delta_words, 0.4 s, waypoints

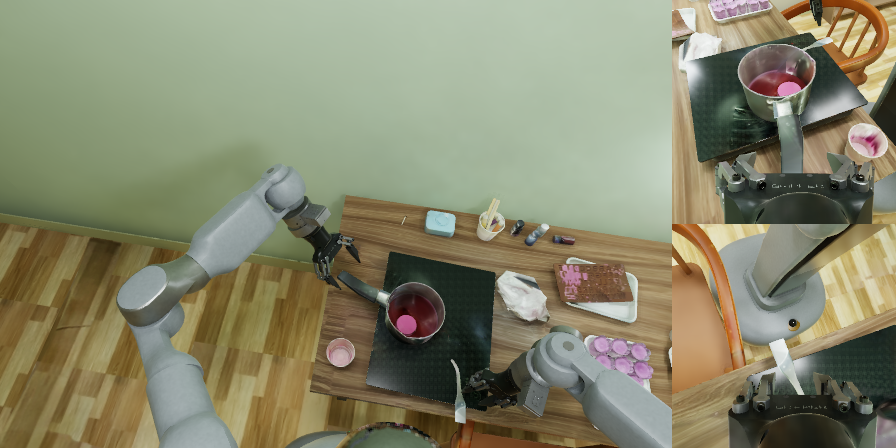R 327 1153 161, -34 94 -9, -83 -25 50, 46. L 45 1105 444, 54 76 -36, -56 1 -83, 86. Camera 1288, 1 88 47, 100 -1 0

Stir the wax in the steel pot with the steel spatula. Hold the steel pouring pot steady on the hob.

R left 11 down 18 near 19 ccw 14 tipright 9 close 1 L left 1 tipaway 0 open 1
